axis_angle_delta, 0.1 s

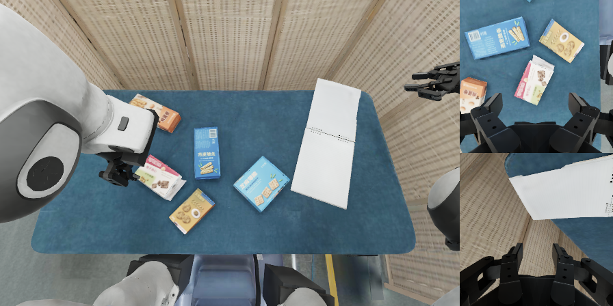R 747 -505 253, 49 54 -69, -84 50 -21, 40. L 336 252 329, 3 1 -100, -100 0 -3, 85. Camera 222 27 748, 35 5 -94, 15 -99 0

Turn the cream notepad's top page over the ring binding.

right position: -1.2 0.3 -0.2; rotation: 0.08 0.97 0.23 1.0
